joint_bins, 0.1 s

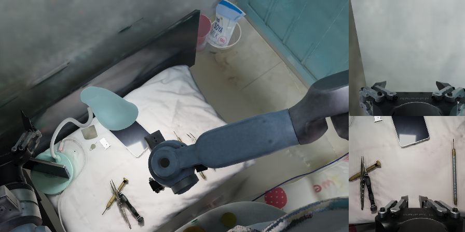R joints -27 65 -54 87 117 -15 66, 290 -30 129, 3 5 -100, -7 -100 -5, 23. L joints 73 -80 -31 -115 -8 25 5, 535 208 462, 95 -14 -29, -15 -99 -2, 104. Camera 127 49 1284, 26 -17 -95, -54 -84 0

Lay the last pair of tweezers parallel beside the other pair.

124 140 134 121 123 129 132 49 128 128 128 128 128 128 128 255
